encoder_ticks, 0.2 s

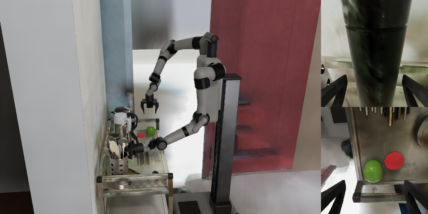R joints -78 38 -99 -102 33 47 -32, 362 -137 210, -1 -1 -100, 100 -6 -1, 76. L joints 11 2 8 -79 0 -17 -3, 568 254 131, 99 9 -8, 9 -100 0, 73. Camera 511 1793 957, -11 -93 -34, -99 11 0
1159,2482,922,890,2425,2577,1686,76,2170,2072,2136,1149,2050,1854,2011,73

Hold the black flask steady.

1138,2455,950,878,2453,2613,1675,77,2134,2062,2144,1189,2046,1835,2006,73
